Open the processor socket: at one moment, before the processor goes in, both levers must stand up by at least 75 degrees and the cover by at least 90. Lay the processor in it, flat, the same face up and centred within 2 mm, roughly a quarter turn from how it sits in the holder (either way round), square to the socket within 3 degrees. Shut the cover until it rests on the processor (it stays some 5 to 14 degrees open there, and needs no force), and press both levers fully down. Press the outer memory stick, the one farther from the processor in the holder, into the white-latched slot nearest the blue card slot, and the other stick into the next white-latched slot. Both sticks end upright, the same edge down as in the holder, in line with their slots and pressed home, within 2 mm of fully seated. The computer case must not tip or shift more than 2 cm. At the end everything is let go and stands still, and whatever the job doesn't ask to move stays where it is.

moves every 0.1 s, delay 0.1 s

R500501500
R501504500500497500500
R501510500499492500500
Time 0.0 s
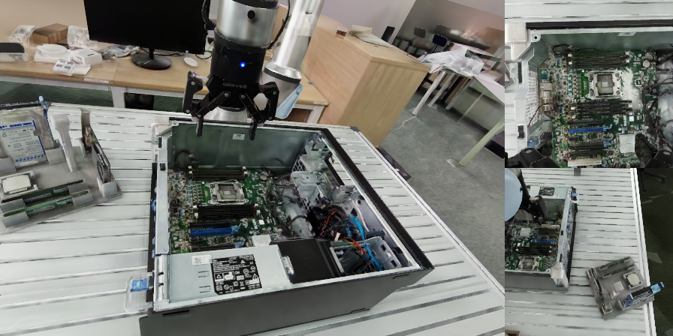C539 R503569349503600505598496519087

R502516501499487500500
R504523501498481499500
R505529502498476499500
R506535503498472499500
R507541504497467499500
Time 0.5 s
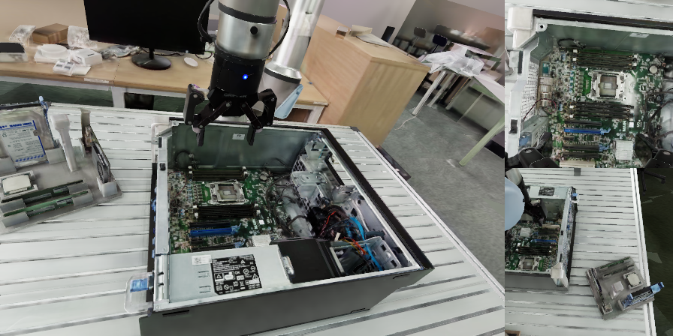C539 R504575349503600504594496533087

R509545506497464500500
R510548508497460500500
R511550511496458500500
R512552513496455500500
R513552516496454500500
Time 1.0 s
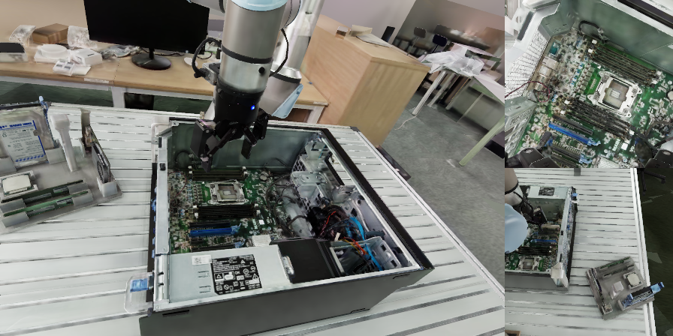C539 R506588351503600502575497566087

R514552518496453500500
R515551520497453501500
R515549522497453501500
R515547524497454501500
R515544525497456501500
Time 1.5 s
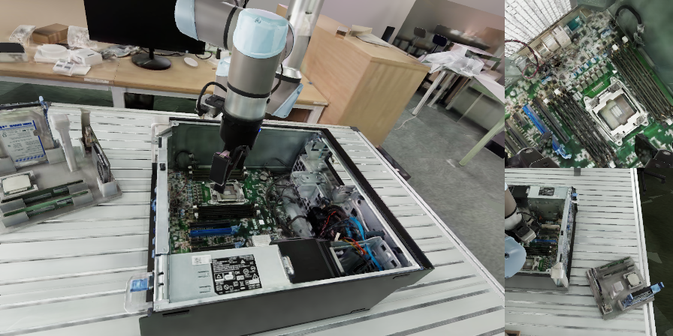C539 R510603357502600499535500594087

R515541525497458501500
R514537524497461501500
R513532523497465501500
R512528521497469501500
R510523519498474501500
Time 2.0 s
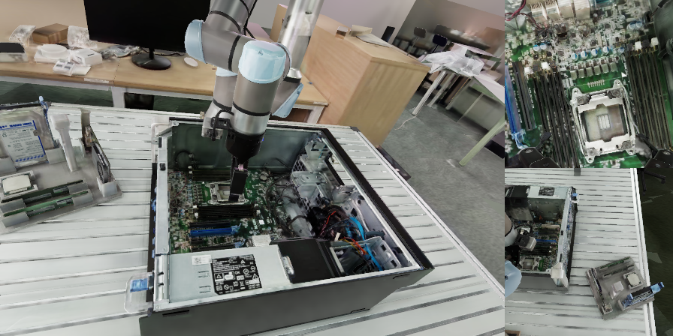C539 R514615364502600497493503600086

R508518515498479501500
R506513511499485501500
R504508507499490501500
R502505504500494501500
R501502502500497500500
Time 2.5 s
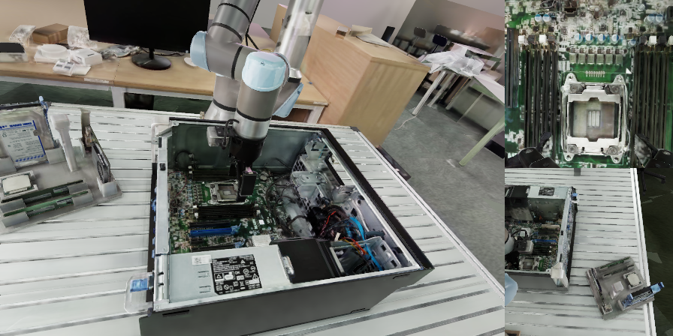C539 R516620368502600495473505596086

hold
hold
hold
hold
R501502500
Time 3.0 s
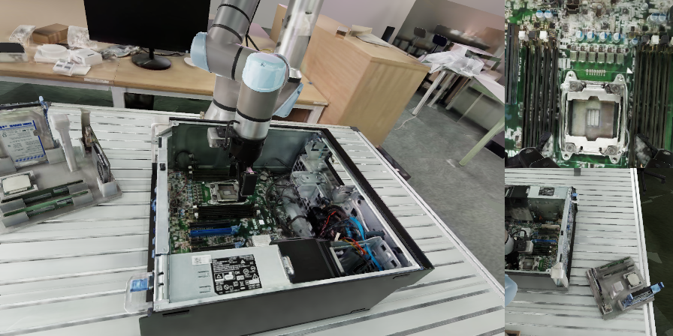C539 R517621369502600495471505596086

R501503500
R501504500
R501504500
R501504500
R501504499
R501504499
R501504499
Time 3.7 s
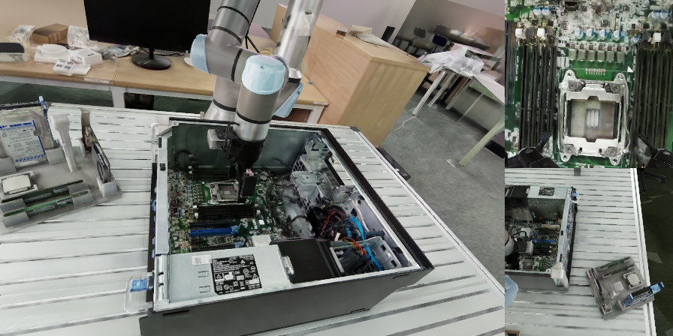C539 R517622369502600495471505596086

R501504500
R500504500
R500503499
R500503499
R501502498
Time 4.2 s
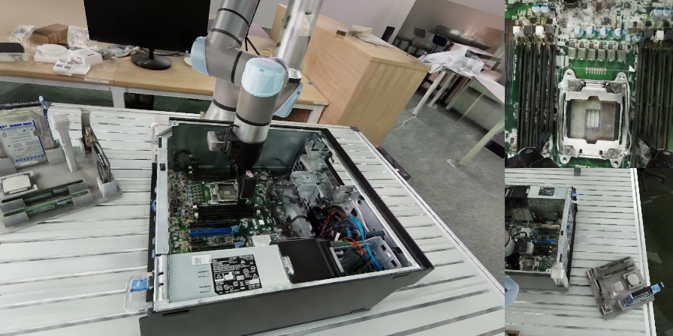C539 R517623369502600495471505596086

R501501497
R501501497
R501500496
R501499495
R501499496
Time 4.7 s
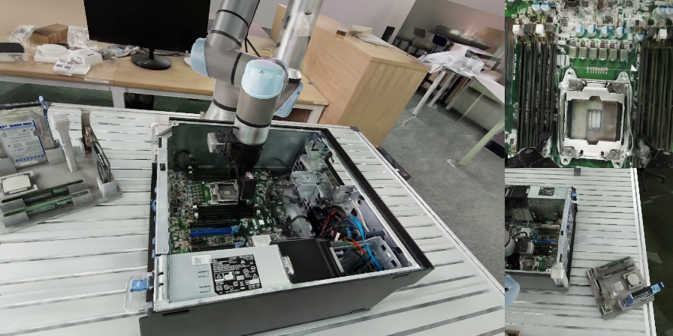C539 R517624368502600496471505596086

R501499496
R500499497
R500499498
R500499498
R500499498
R500499498
R500499498
R500499498
R500498497
R500497497
R500494497
R500491497
R499487497
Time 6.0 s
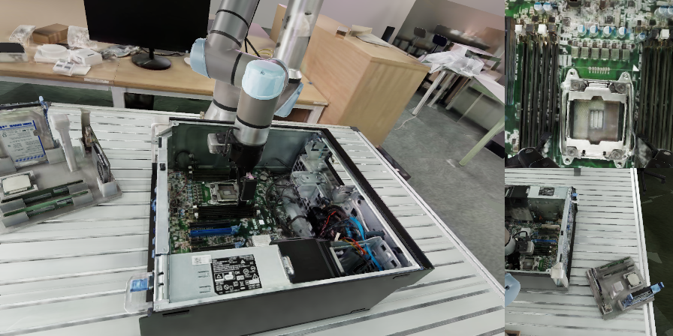C539 R517624368502600496471504596087

R499483497
R497481496
R496479496
R494478496
R493478495
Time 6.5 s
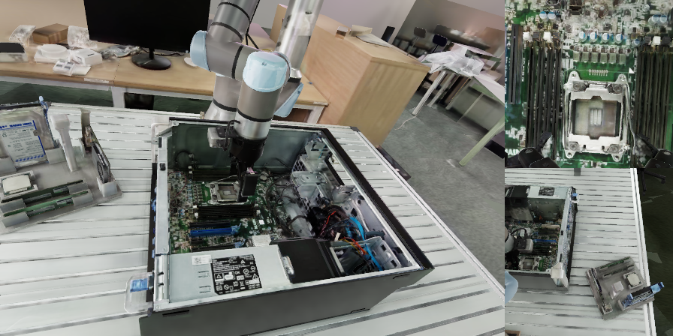C539 R517619368502600496471504596087

R491478495
R490479495
R488480494
R487481494
R485482493
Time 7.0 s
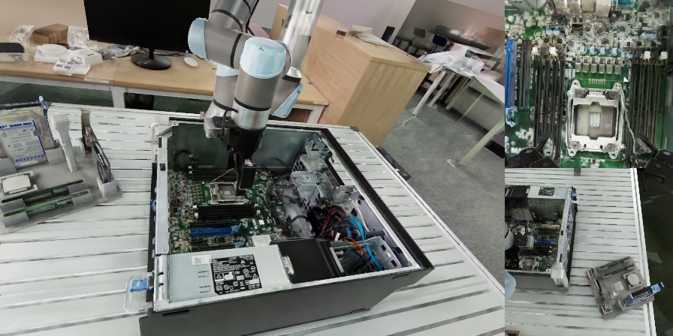C539 R514614367502600496471504596087

R484483493
R483484493
R482486492
R481487492
R480489492
